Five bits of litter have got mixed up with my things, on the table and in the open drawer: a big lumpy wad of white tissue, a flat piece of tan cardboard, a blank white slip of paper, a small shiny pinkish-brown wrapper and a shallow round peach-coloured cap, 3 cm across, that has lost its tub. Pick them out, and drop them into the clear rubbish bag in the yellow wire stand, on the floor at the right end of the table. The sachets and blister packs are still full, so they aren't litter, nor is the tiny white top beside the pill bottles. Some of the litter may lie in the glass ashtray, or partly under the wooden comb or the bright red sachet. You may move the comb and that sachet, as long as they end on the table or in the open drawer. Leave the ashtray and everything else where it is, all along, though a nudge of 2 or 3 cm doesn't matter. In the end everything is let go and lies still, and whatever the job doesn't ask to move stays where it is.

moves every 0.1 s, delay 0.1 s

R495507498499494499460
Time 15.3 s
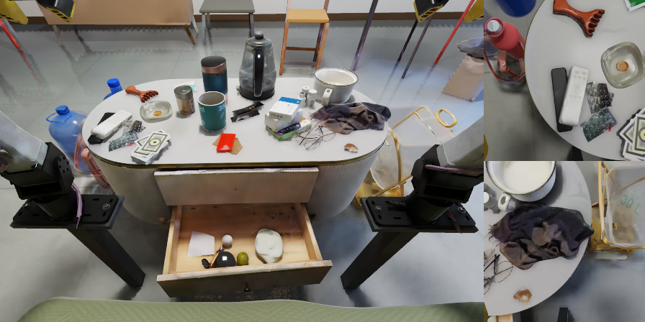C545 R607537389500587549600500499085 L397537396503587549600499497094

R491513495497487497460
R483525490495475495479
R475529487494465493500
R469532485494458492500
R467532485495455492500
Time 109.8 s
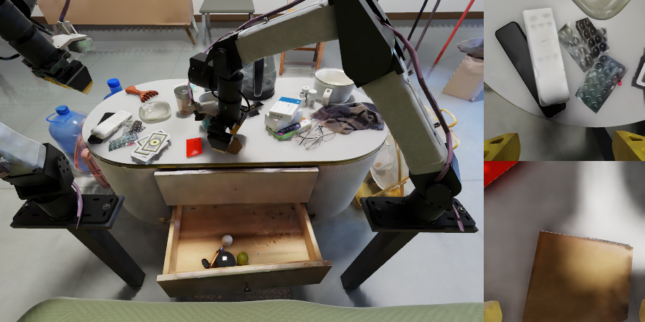C545 R492610377491600503535500594078 L402572385515594529590499456055

R504514500
R504512500
R504511500500501499495
R504510500500501499495
R504510500500501499492
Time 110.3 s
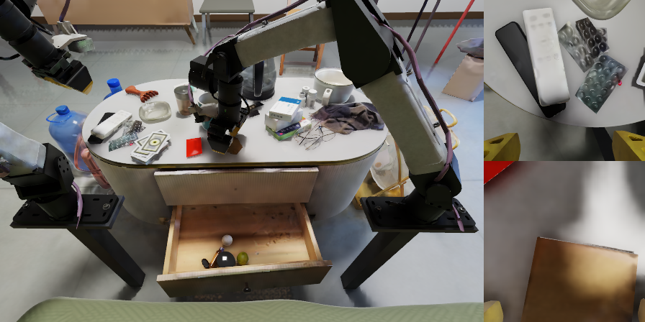C545 R491611377491600503535500594074 L402572385515594529590499456055

R504508500500501499492
R504508500499501499492
R505508499499501498492
R505508499499501498492
R505508498499501498492
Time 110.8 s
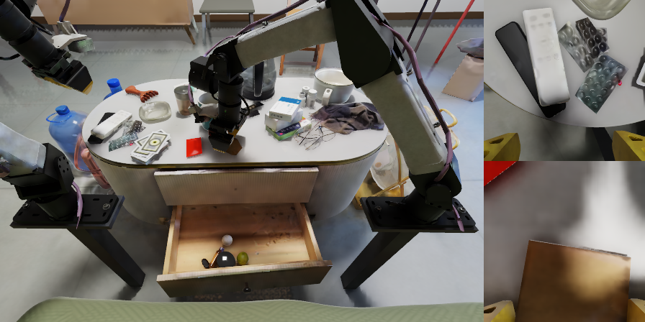C545 R491611378490599504535500594061 L402572385515594529590499456055

R505508498499501498492
R505508498499501498495
R505508498499501498495
R505508498499501498506
R505508498
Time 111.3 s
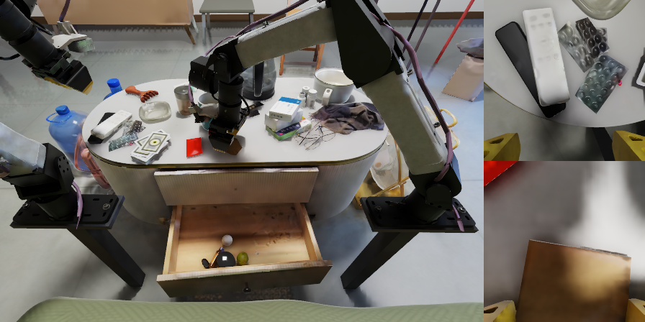C545 R491611378490599504535500594061 L402572385515594529590499456055

R505508498
R505508498
R505508498
R505508498
R505508498
R505508498
R505501498
R505493498
R505476498
R504458499
R510434502
R517418506
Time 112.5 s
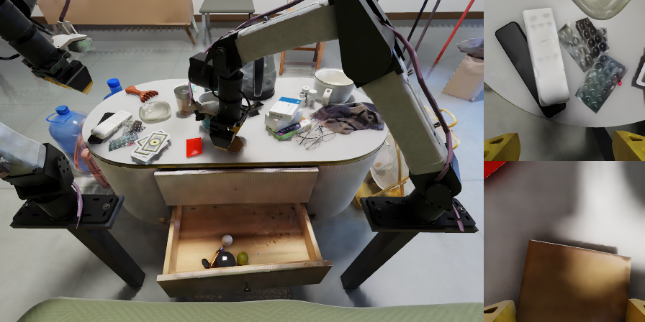C545 R491602378492600503536500593061 L402572385515594529590499456055

R545425512502506500500
R569432518503512500500
R587450523505515500500
R590467526506516500500
R586481528507515501500
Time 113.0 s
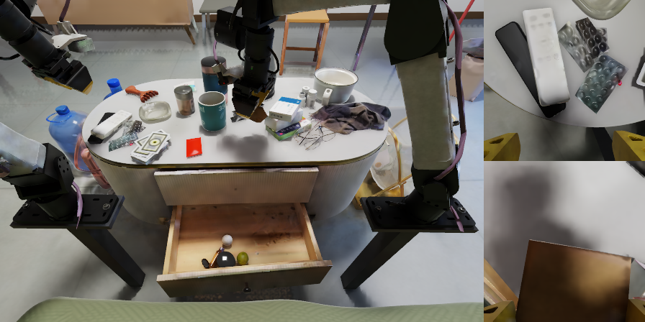C545 R517586384495600505551498586061 L402572385515594529590499456055

R580487530508513502500
R576486532509512504500
R576483533510511504500
R576483533510511504500
R577484533510510503500
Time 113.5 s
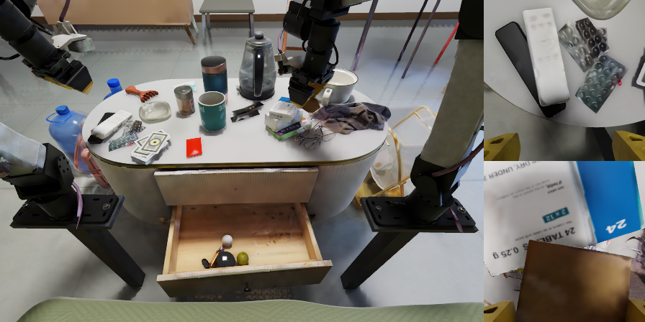C545 R552586395498600509570495571061 L402572385515594529590499456055

R578486531510510502500
R578486530510509501500
R578486530510509501500
R577486530510509501500
R578486530510509501500
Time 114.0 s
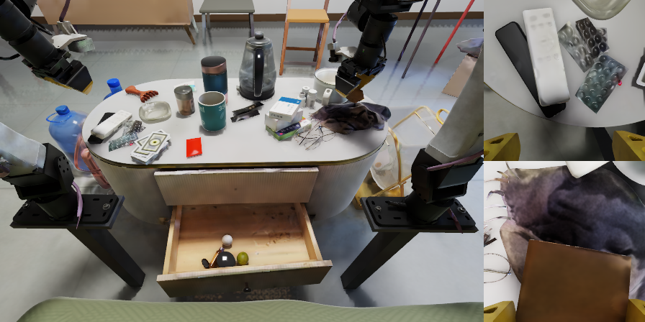C545 R587586407501599516584490553061 L402572385515594529590499456055

R577487531509508501500
R576487535509508501500
R576488538509508500500
R577489537509509500500
R578489535509509500500
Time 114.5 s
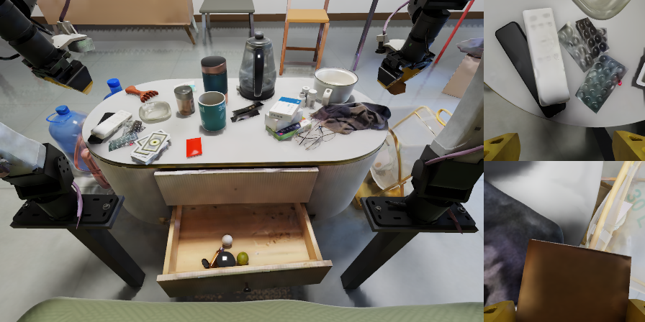C545 R625585418506597521594487533061 L402572385515594529590499456055

R578491535509510500500
R578494534509511500500
R569511530508510500500
R560526526507509501500
R539545519505505501500
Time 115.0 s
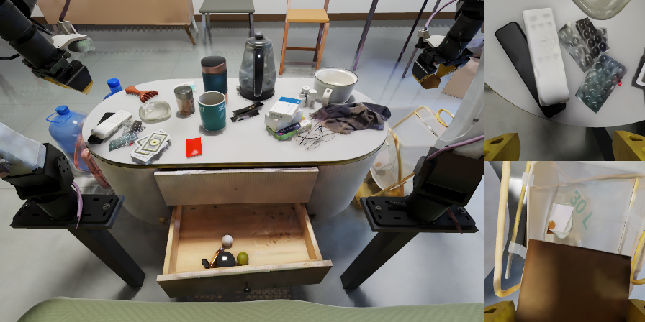C545 R654591427511596525598485515061 L402572385515594529590499456055

R526554518505501500500
R513556516506499499500
R506558514507498499500
R504550515507497499500
R505540516508498498500
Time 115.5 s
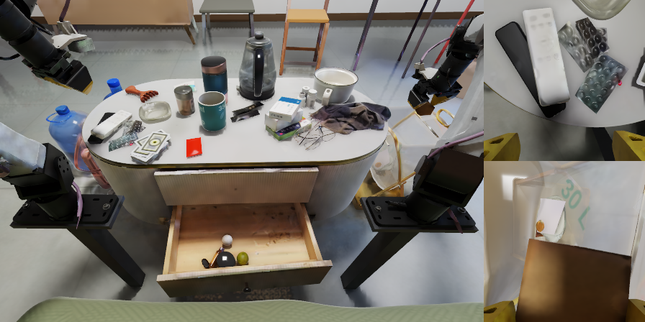C545 R659618427510597523598487512061 L402572385515594529590499456055

R506522517508498497500
R505510515508498498500
R505500514507498498518
R503497512505498499517
R501497508504498500511
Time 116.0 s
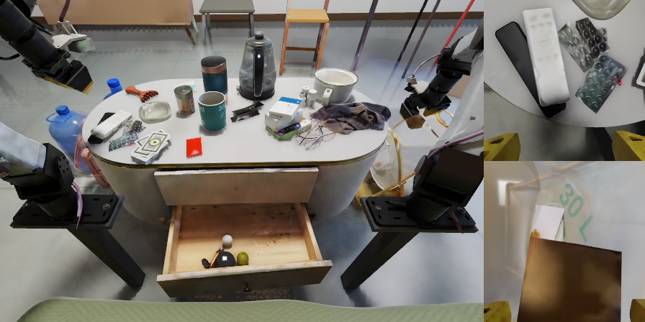C545 R660625430512595527598484512078 L402572385515594529590499456055

R500498506503498501500
R500498506503498501500
R499498506502498501500
R500498505
R501498504
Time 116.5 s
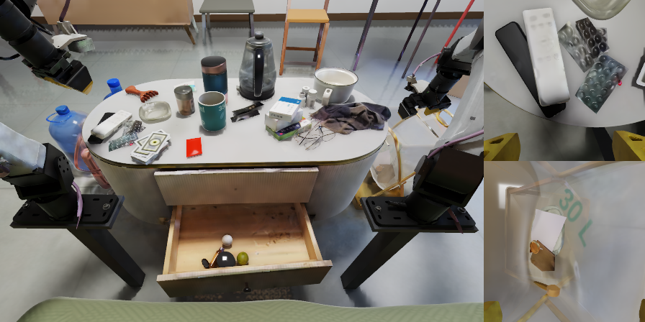C545 R660625430511595528598485513078 L402572385515594529590499456055

R502496504
R502495504
R502496503
R501498501
hold
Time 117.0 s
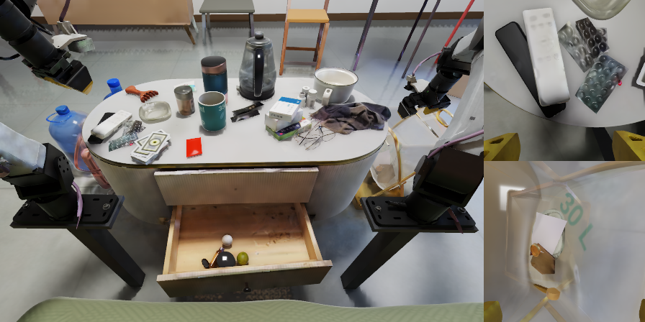C545 R660625431511595529598485513078 L402572385515594529590499456055

hold
R500490499
R499482498
R497464495
R496447493
R496423491
R496406492503500498500
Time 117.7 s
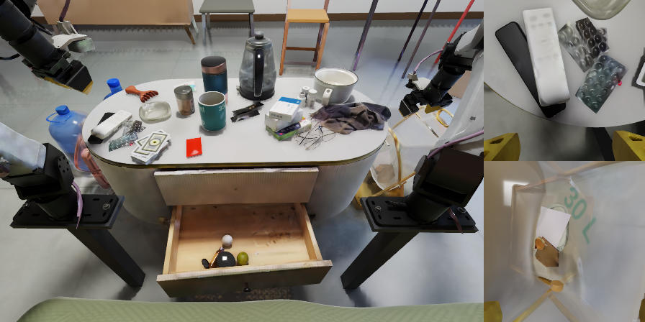C545 R659614430510596528598486514078 L402572385515594529590499456055

R496409490503500498500
R493422487
R491447484
R490465484496500502500
R491479485496500502500
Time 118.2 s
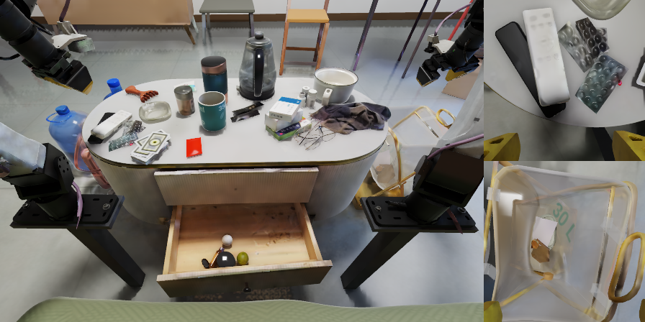C545 R659591430512594531598484513078 L402572385515594529590499456055

R493484489
R496486492
R498485494
R499485496
R499484497
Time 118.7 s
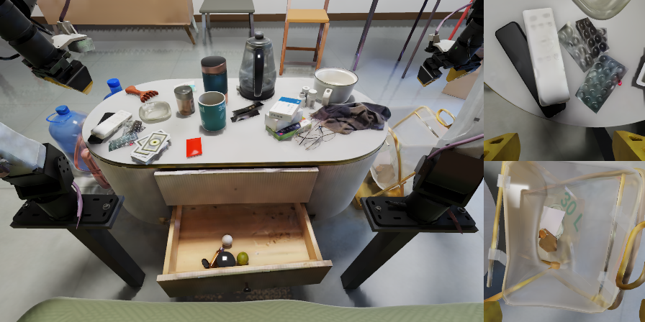C545 R658591427509596527598486514078 L402572385515594529590499456055

R499484498502500498500
R500487499502500498500
R500492500
hold
R501503499
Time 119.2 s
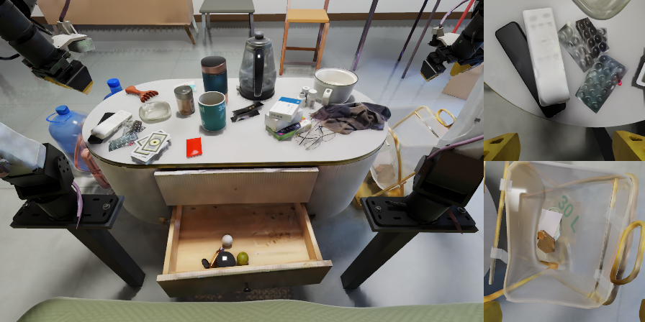C545 R658586427511595530598484514078 L402572385515594529590499456055

R501504499
R501504499
R500503500
R500504500
R500503500
R501503500
R500503500
R500503500
R500503500
R500503500
R500503500
R500503500
R500503500
R500503500
R500503500
R500503500
R500503500
R500503500
R500503500
R500502500
R500502500
R500503500
R500502500
hold
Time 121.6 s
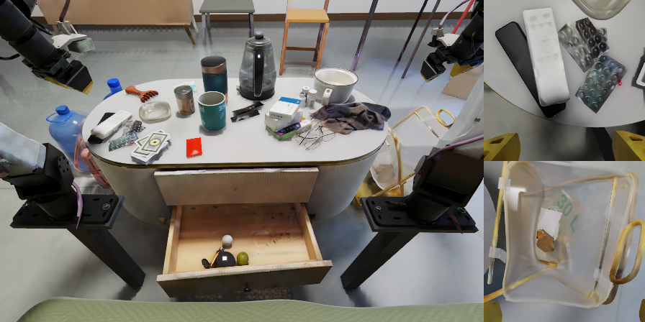C545 R658587427511595529598484514078 L402572385515594529590499456055

done
